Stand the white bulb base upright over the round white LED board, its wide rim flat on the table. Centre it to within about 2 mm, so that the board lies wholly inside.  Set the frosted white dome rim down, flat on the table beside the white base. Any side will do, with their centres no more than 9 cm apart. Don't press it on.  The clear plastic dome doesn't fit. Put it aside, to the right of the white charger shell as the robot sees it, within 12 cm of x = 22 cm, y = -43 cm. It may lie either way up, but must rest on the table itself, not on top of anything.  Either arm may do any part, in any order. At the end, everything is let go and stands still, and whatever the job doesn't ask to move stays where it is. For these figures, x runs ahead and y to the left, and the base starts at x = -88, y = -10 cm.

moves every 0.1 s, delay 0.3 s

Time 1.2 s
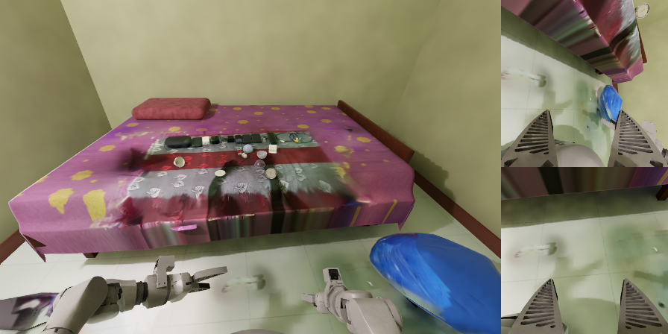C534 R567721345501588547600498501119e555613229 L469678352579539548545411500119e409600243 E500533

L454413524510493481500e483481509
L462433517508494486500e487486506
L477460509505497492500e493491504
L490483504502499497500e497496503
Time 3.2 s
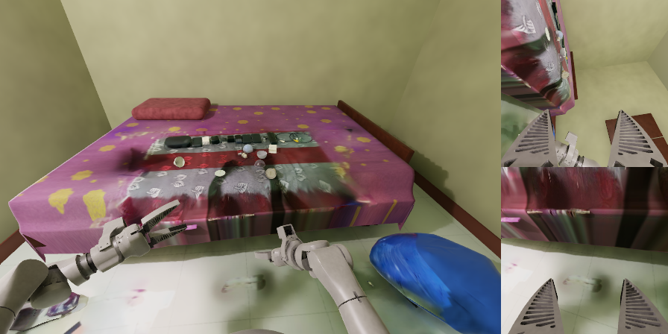C534 R506687384463574556589511545119e551611254 L444627366578494562504401485119e398590248 E500533

R405406530514470497500e494472560
R424414522513473494500e495468558
R443427514511476492500e496466551
R461442510510480490500e497467543
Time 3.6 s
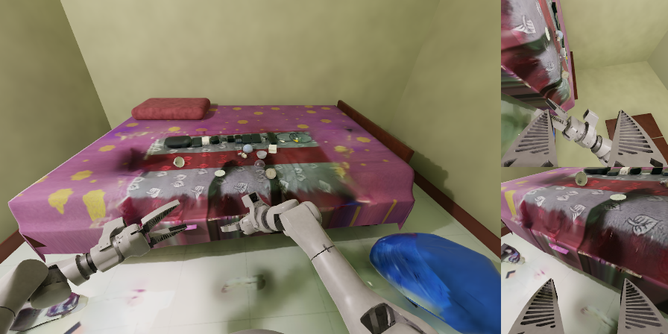C534 R473660394445567550569502573119e549603273 L444627366578494562504401485119e398590248 E500533

R474455507508485490500e498471534
R484467505506490492500e499477525
R493480504504494495500e500486515
R498491502502498498500e500494506
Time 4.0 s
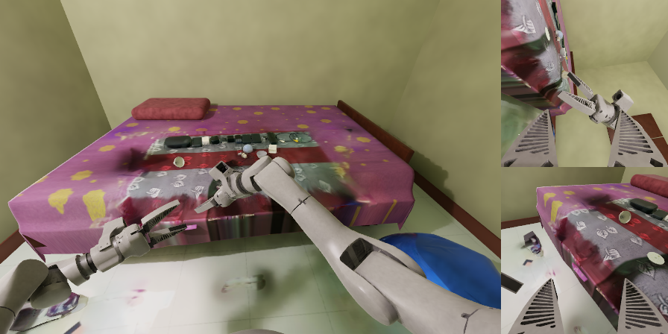C534 R454638396439568541543485589119e547593290 L444627366578494562504401485119e398590248 E500533

R501498501
hold
hold
hold
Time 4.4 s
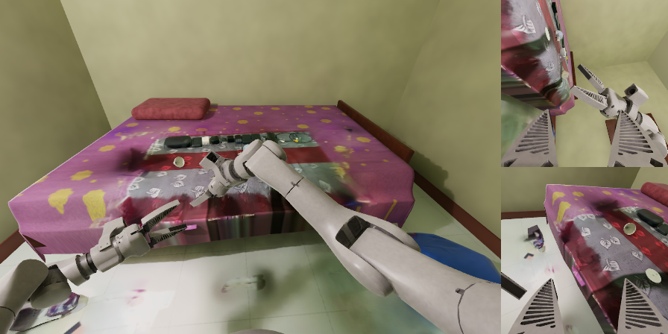C534 R453633397440569540538480590119e547588295 L444627366578494562504401485119e397590248 E500533

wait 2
B505502500
B509504500
B513507500
B517509500
B519510500
B520511500
B520511500
B520511500
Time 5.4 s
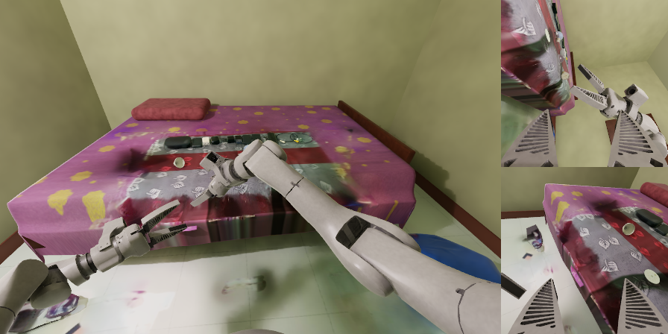C534 R452633398440569541538480590119e547588296 L444627367578494562504401485119e397590249 E500533

B520511500
B520511500
B520511500
B520511500
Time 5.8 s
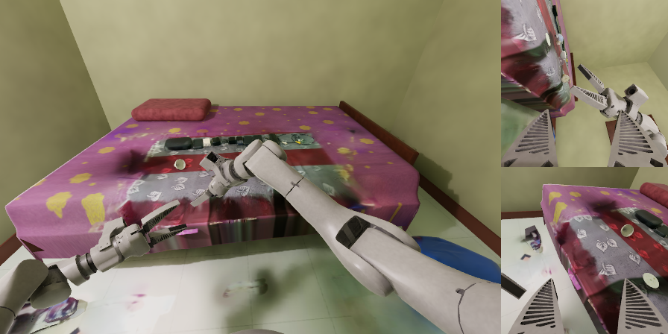C533 R455629402441569541539480590119e548585299 L446624371579494562504401485119e398587253 E500533

B520511500
B520511500
B520511500
B520511500
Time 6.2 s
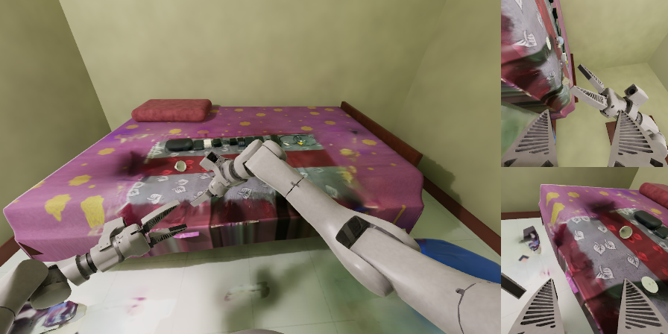C533 R452628403441569542540480589119e544584298 L443622372579494561504401485119e393585254 E500533

B520511500
B520511500
B520511500
B521511500
